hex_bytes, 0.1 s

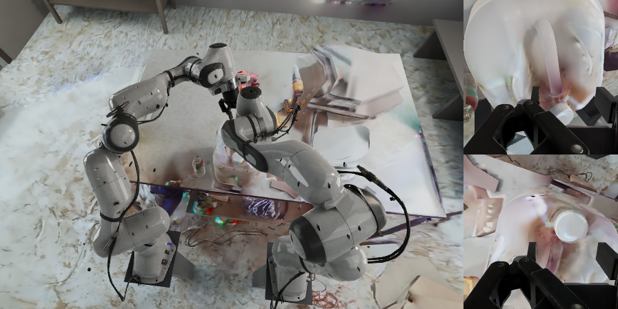R 77 968 554, 0 100 -1, -98 0 -18, 70. L 51 971 705, 26 91 -32, 87 -36 -33, 66. Camera 1358, 2 88 47, 100 -2 0

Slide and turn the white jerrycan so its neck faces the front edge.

done
